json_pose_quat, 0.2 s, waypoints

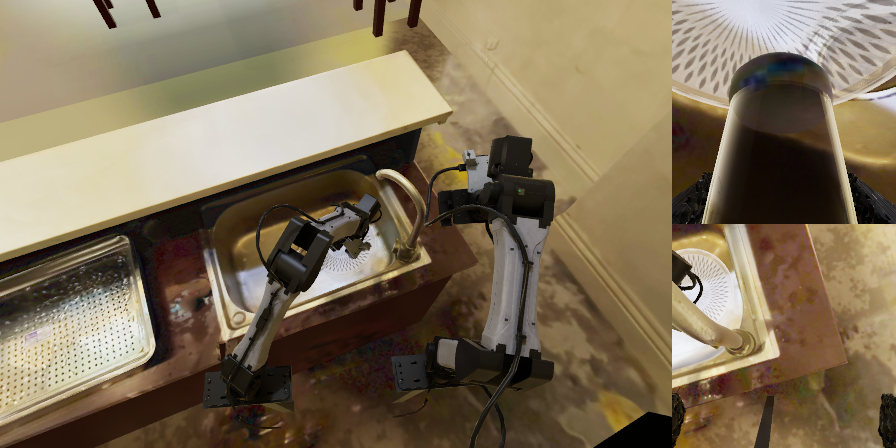R 273 -278 308, 48 -1 -88, 0 -100 1, 94. L 436 4 -56, 42 37 -83, -75 66 -8, 61. Camera -113 10 963, 49 -2 -87, -8 -100 -2
{"right": {"position": [0.273, -0.278, 0.308], "rotation": [0.007, 0.969, 0.002, 0.245], "gripper": 0.094}, "left": {"position": [0.436, 0.004, -0.056], "rotation": [0.278, -0.404, 0.867, 0.084], "gripper": 0.061}}

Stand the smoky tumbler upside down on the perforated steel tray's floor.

{"left": {"position": [0.422, 0.076, 0.006], "rotation": [0.335, -0.571, 0.747, 0.058], "gripper": 0.021}}
